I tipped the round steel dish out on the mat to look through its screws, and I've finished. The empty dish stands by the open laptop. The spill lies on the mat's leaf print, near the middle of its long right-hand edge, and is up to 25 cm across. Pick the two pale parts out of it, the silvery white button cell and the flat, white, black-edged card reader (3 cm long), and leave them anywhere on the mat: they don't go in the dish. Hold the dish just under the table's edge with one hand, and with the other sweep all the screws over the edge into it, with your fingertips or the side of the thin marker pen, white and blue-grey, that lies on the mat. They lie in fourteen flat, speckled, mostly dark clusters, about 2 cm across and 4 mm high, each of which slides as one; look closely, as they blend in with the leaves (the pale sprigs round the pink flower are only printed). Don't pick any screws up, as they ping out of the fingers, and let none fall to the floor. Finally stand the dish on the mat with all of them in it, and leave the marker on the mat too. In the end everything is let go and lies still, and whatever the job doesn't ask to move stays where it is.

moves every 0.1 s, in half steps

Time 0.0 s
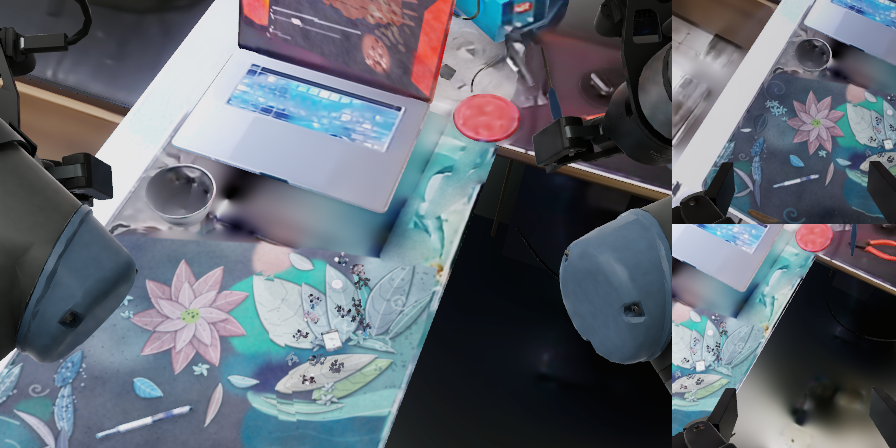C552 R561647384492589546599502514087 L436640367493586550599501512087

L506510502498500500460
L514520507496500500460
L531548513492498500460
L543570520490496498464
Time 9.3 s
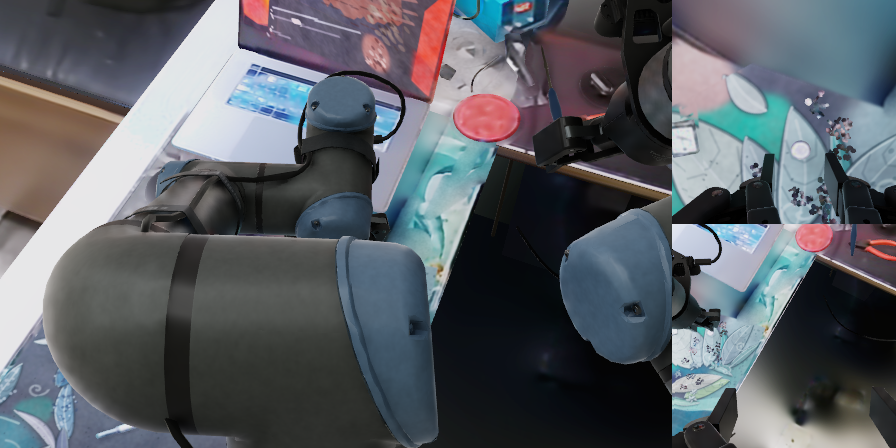C552 R561647384492589546599502514087 L500737415497600502599502516036

hold
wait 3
L500510498
L500522498
L500532498
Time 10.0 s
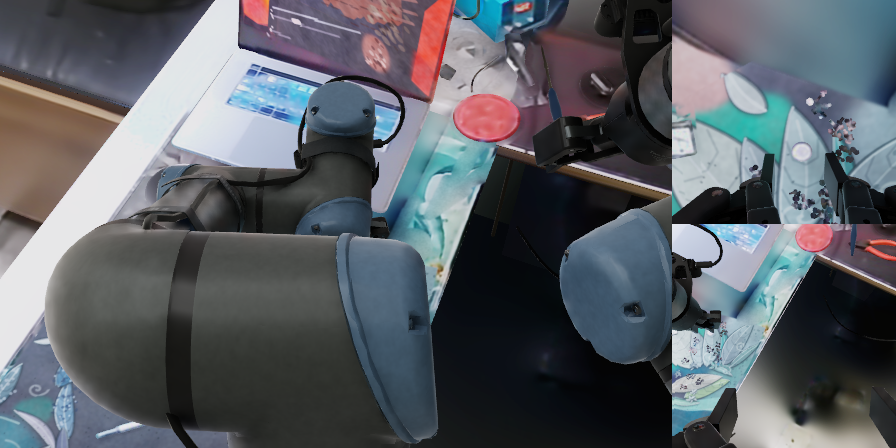C552 R561647384492589546599502514087 L500739415497600502599503516035

L500536498
L500532500
L500526500
L500516500
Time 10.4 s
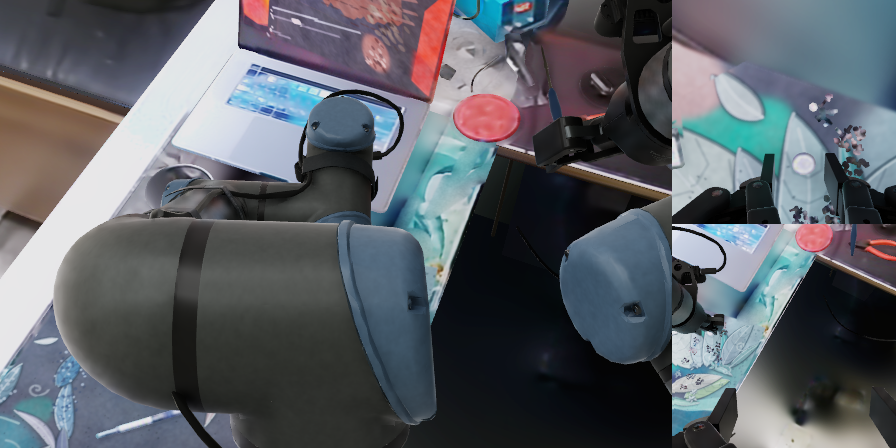C552 R561647384492589546599502514087 L500745415497600502599503516035

L500510500
L500506500
hold
hold
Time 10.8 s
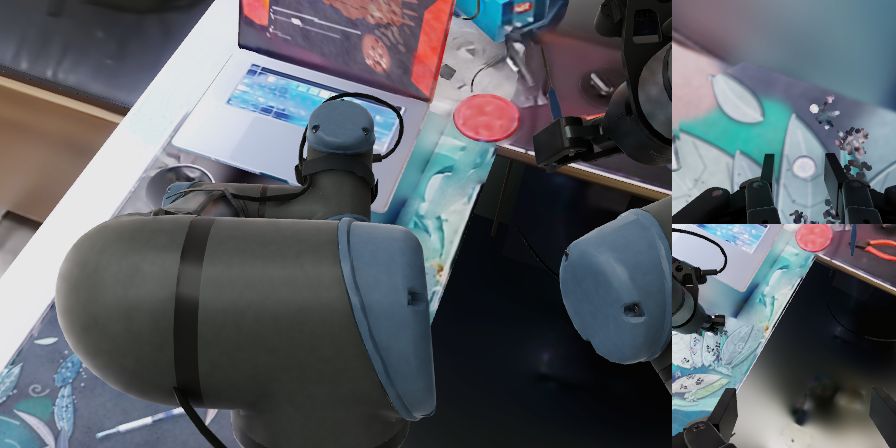C552 R561647384492589546599502514087 L500745415497600502599503516035

hold
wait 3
L500500500498500500464
L500500500498500500464
L500498500498500500466
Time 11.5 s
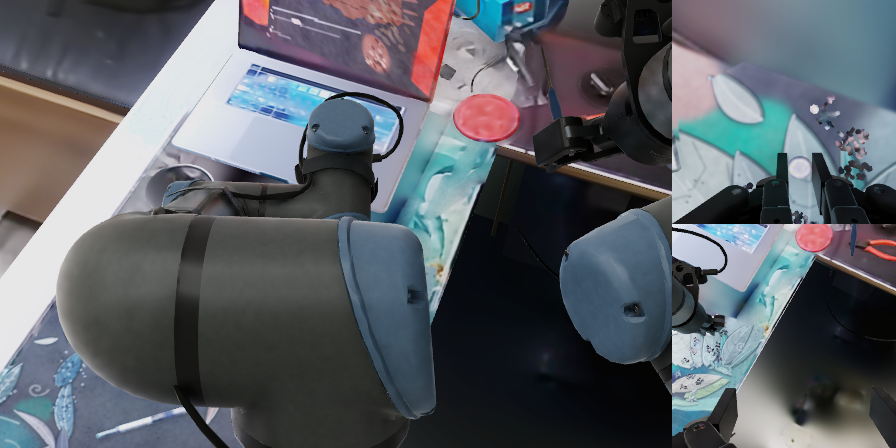C552 R561647384492589546599502514087 L500746415497600501599503516017

L500498498500500500481
L500498498500500500484
L500498500500500500484
L500500502500500500484
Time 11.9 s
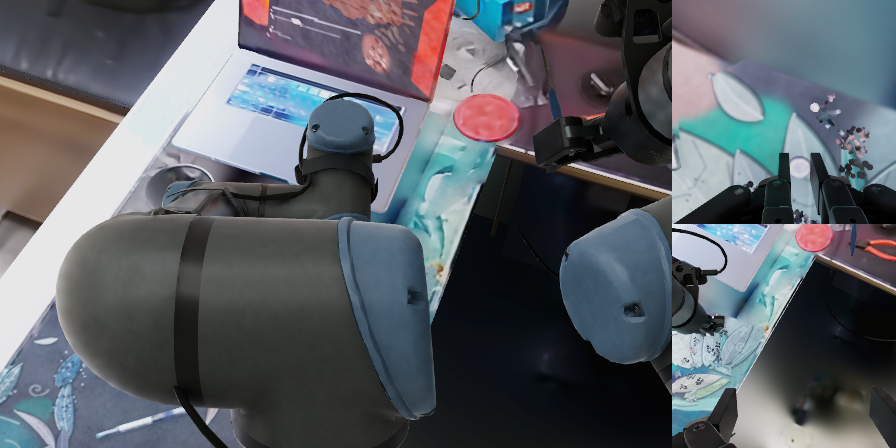C552 R561647384492589546599502514087 L500745415497600501599503516016

L500500502
L500500498
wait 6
L500486500
L500474500
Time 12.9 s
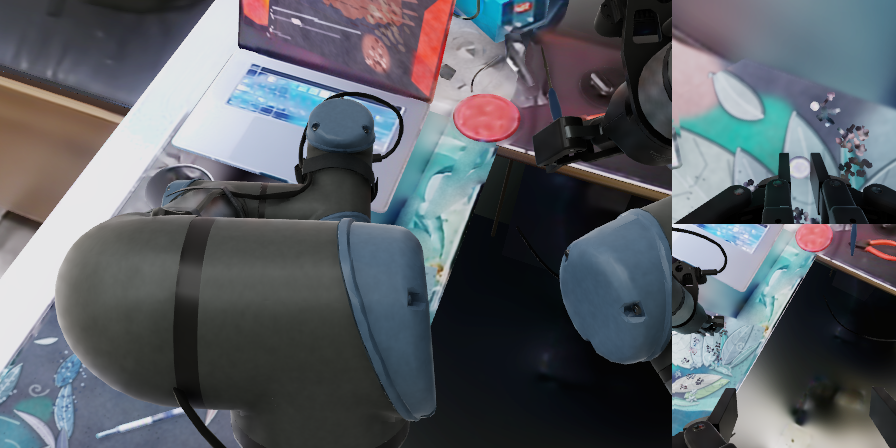C552 R561647384492589546599502514087 L500744415497600501599503516016

L490454496
L478446491
L447456480
L423478469
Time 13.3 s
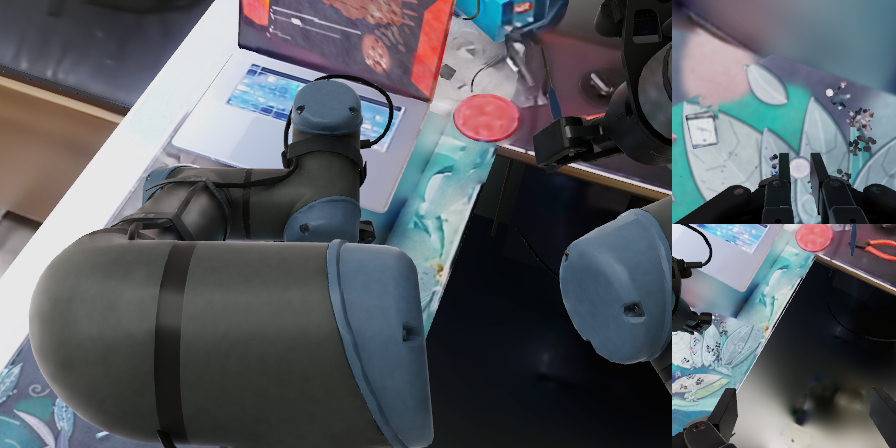C552 R561647384492589546599502514087 L494736412497600501599503516016

L396492457
L384494455
L398504461
L421514470
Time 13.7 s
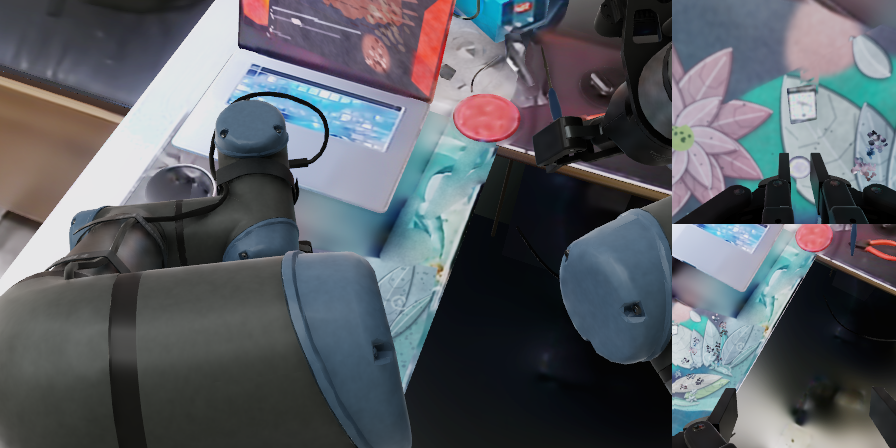C552 R561647384492589546599502514087 L475737404497600500599503516016

L461534486
L478546495
L496542502
L498530502
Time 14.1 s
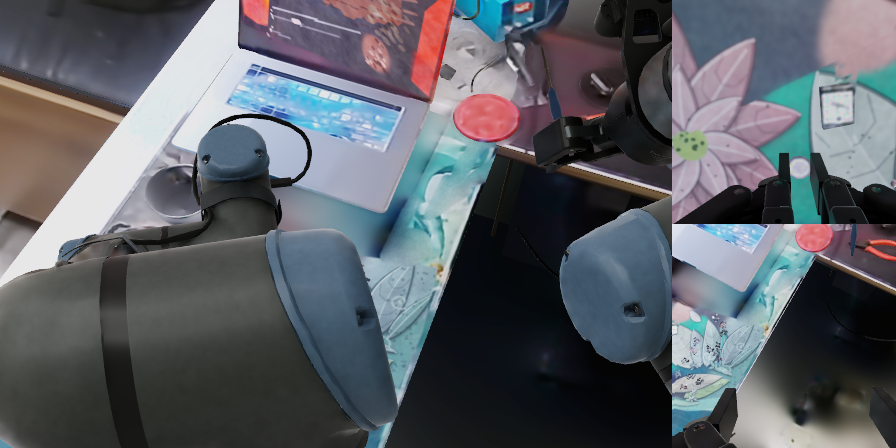C552 R561647384492589546599502514087 L471743402497600501599503516016

L500512502502500500514
L500508502502500500510
L500502502500500498510
hold
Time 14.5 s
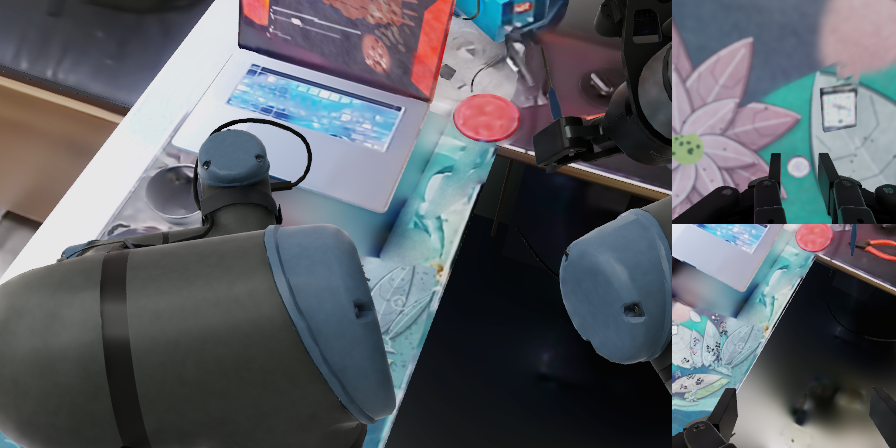C552 R561647384492589546599502514087 L471744402498600501599502516026

hold
hold
hold
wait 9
R492506506500500500460 L500486500
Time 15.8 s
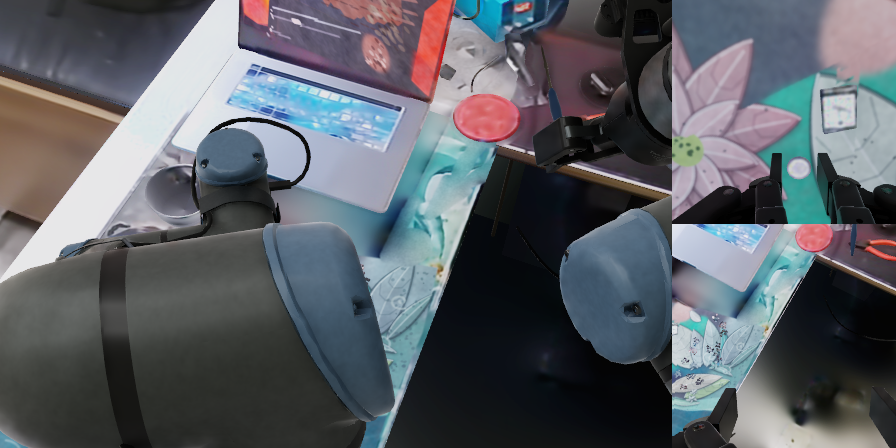C552 R560647385492589546599502514087 L471744403498600501599502516026

R481514511500498502460 L500472500
R459534526500496504460 L494454490500506500500
R440548537500494504467 L489448483500510502500
R418564552498492506482 L470460461500534502500
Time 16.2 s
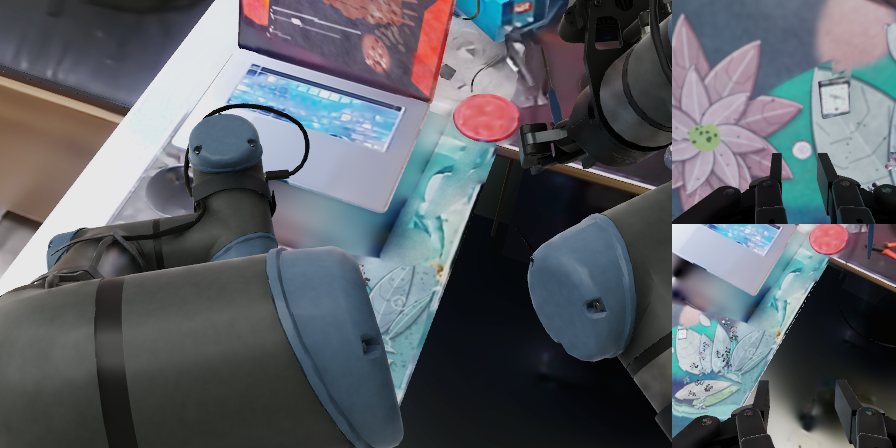C552 R552653390489588546599504516042 L469737401497600502599502511026

R407572560498490506491 L456480444498554502500
R399580564498490508500 L437496423498576500500
R397580563500490508500 L432498419498580500500
R399580564500490508500 L426500413498584500500
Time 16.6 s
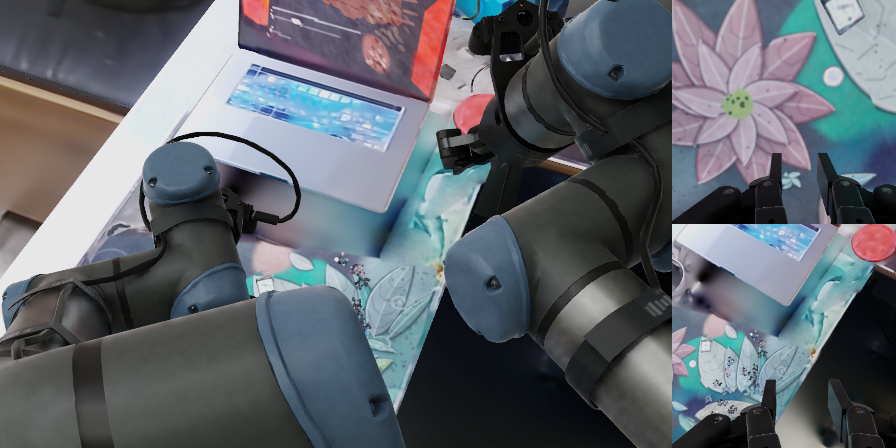C552 R534667401481588544597509522037 L458736388498600501594502466026

R399580564500490508500 L428500413498584502500
R399580564500490506500 L426500415498584502500
R399580564500490508500 L426500413498584502500
R399580564498490508500 L428500417498580500500
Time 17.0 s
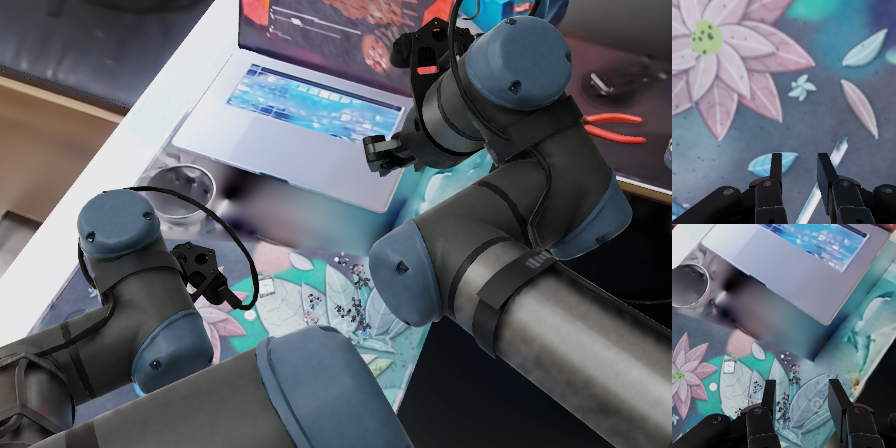C552 R516681413474587543595514529037 L444736372498600501563502422026

R399578562498490508500 L434500419500576500500
R397576563500490506500 L451500442500556500500
R397578563500490506500 L468500459500540502500
R397578565500490508500 L487500483500518500500
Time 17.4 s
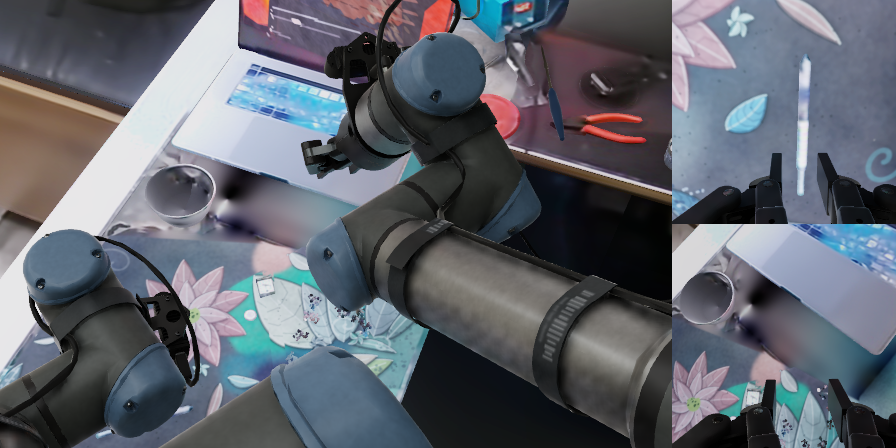C552 R497695425468586540592518534037 L436736362498600502533502406026

R399578564500488508500 L494500492500506500500
R399578564500488508500
R399580564500490508500
R397578563498490508500
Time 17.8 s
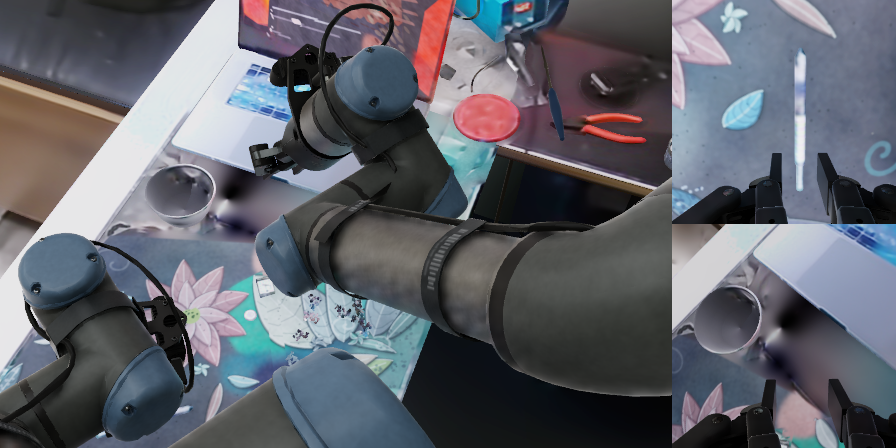C552 R479710437461584538589523540037 L435736362498600502532502405026

R399578564498490508500
R409570556500490506500
R422564549500492506500
R445542532500494504500
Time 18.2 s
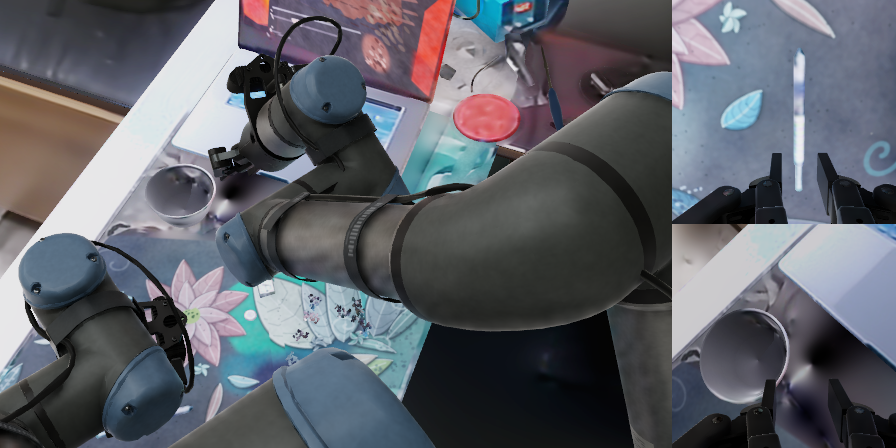C552 R463722447455582535585527545037 L435736361498600502532502405026

R463528522
R484512509
R492506504
hold
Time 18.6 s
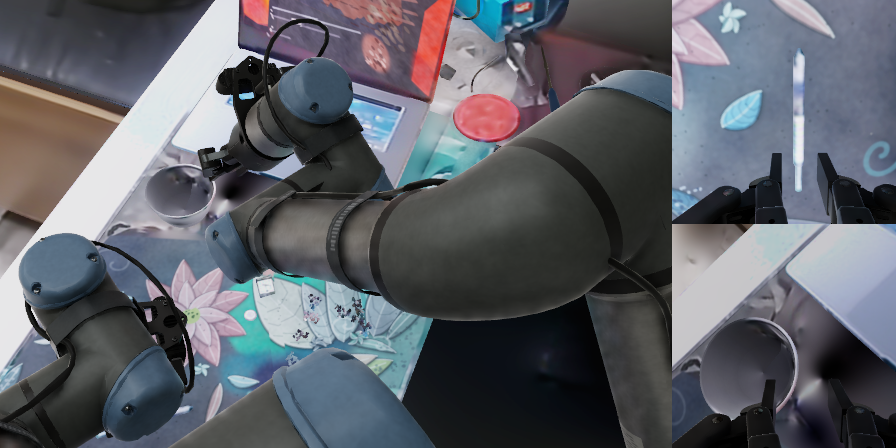C552 R460724449455582534585528546037 L435736361498600502532502405026

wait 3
R494510504 L500510498
R490518506 L500522498
R480532509 L500534498
R473540513 L498536500
